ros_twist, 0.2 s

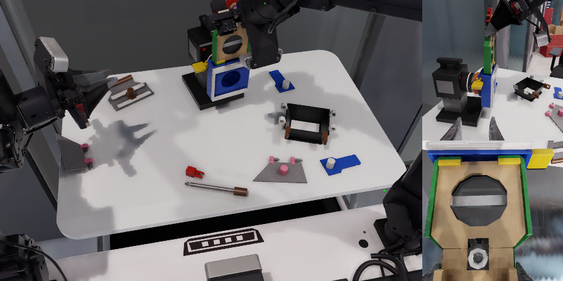R 397 -95 258, 74 19 -65, -23 97 3, 52. L 306 154 222, 41 -91 -1, -91 -41 0, 24. Camera -271 78 698, 64 -12 -76, -19 -98 0

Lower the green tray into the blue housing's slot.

right_twist: {linear: {x: 0.006, y: 0.003, z: -0.009}, angular: {x: 0.00, y: 0.00, z: 0.00}}
right_gripper: {position: 0.040}
left_twist: {linear: {x: 0.000, y: 0.000, z: 0.000}, angular: {x: 0.00, y: 0.00, z: 0.00}}
left_gripper: {position: 0.023}
